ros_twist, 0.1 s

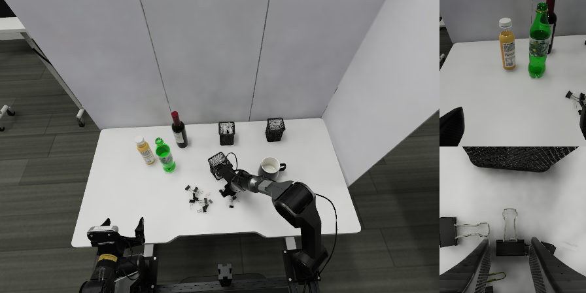R 320 -65 20, 27 11 -96, 58 -81 7, 33. L 114 299 269, 89 1 -46, -1 -100 -4, 99. Camera -95 -14 1040, 53 0 -85, -3 -100 -2

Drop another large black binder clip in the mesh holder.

right_twist: {linear: {x: -0.004, y: 0.001, z: -0.002}, angular: {x: 0.00, y: 0.00, z: 0.00}}
right_gripper: {position: 0.032}
left_twist: {linear: {x: 0.000, y: 0.000, z: 0.000}, angular: {x: 0.00, y: 0.00, z: 0.00}}
left_gripper: {position: 0.099}
